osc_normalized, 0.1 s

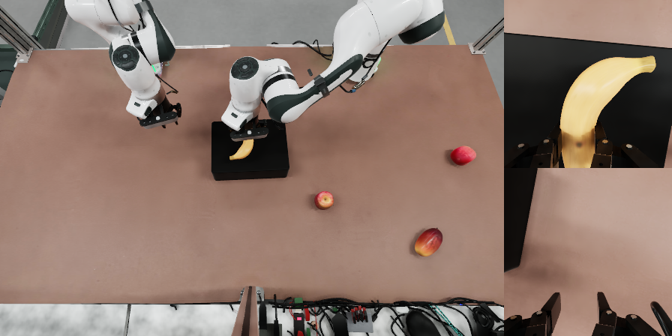R 364 -306 169, 0 1 -100, 31 -95 -1, 45. L 425 0 173, 4 0 -100, 14 -99 0, 36. Camera 854 23 1043, -33 -1 -94, 0 100 -1

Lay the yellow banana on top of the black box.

[0.000, 0.000, 0.000, 0.000, 0.000, 0.000, 0.01, -0.002, -0.013, -0.051, -0.004, 0.007, -0.003, 1.00]
